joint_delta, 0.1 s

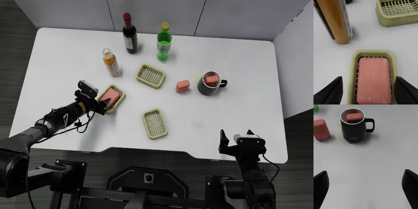R joints 5 23 -18 -4 36 1, 183 -303 198, 81 4 -58, 6 -100 1, 86. L joints -8 86 -25 59 -18 -39, 315 210 95, 62 -35 -70, -51 -86 -3, 61. Camera 41 -29 921, 30 1 -95, 8 -100 1

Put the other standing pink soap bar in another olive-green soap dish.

R510606513520382471499 L514451494492537491539
